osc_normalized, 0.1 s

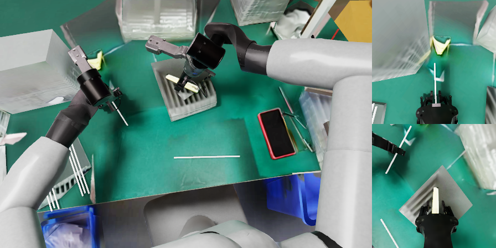R 519 -132 65, 25 23 -94, 68 -73 0, 41. L 563 119 13, 30 7 -95, 25 -97 1, 19. Camera 142 -52 860, 28 -5 -96, -34 -94 -5

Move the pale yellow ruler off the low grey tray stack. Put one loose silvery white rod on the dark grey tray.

[0.000, 0.000, -0.002, 0.004, -0.006, 0.002, 0.33, 0.000, -0.004, -0.005, -0.004, -0.003, 0.000, 0.77]
